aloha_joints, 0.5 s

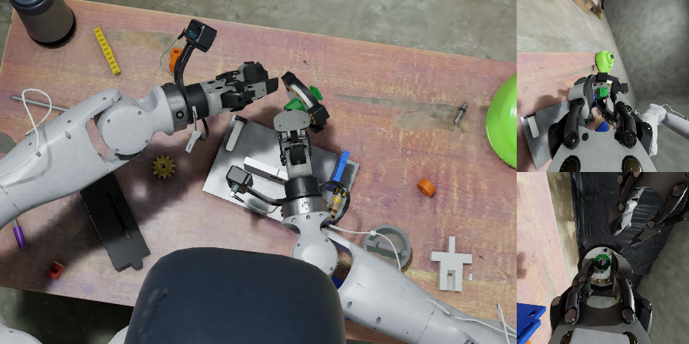R joints -59 -55 16 -107 -147 4 52, 445 -29 240, 95 30 -8, 7 6 100, 29. L joints 39 -47 -23 -93 -20 -8 -13, 488 16 284, 47 -85 -24, -40 -44 80, 24. Camera 181 -15 1303, 15 2 -99, 15 -99 0
[0.672, -0.813, -0.393, -1.625, -0.344, -0.140, -0.231, 0.20, -1.035, -0.966, 0.283, -1.860, -2.568, 0.077, 0.900, 0.24]

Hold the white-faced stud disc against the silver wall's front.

[0.684, -0.767, -0.399, -1.662, -0.355, -0.150, -0.235, 0.20, -1.035, -0.966, 0.283, -1.860, -2.568, 0.077, 0.900, 0.00]
